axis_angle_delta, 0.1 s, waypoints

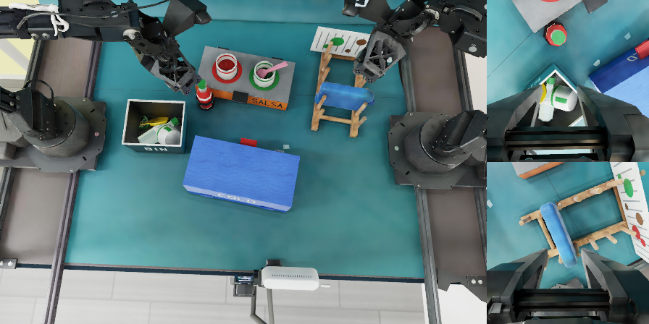R 132 -239 205, 13 22 -97, 87 -50 0, 39. L 80 152 188, 8 -20 -98, -66 -75 10, 39. Camera -277 6 836, 27 0 -96, 4 -100 1

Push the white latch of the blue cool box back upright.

right position: 0.0 0.1 -0.1; rotation: 0.15 -0.99 -0.02 0.2; gripper: 4.0
left position: 2.2 4.3 0.4; rotation: 0.10 -0.42 -0.90 5.7; gripper: 4.0
